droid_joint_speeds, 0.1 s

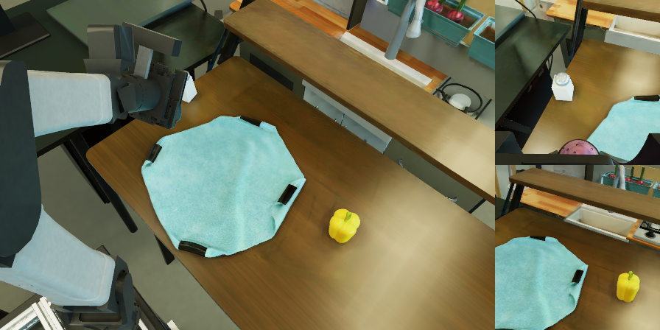R joints 47 85 41 2 15 17, 272 247 85, 67 35 -65, 42 -91 -5, 47. Camera 68 -212 619, 37 41 -83, 74 -67 0

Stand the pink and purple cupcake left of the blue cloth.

[0.10, 0.48, -0.24, 1.39, -0.08, -0.33, 0.98]
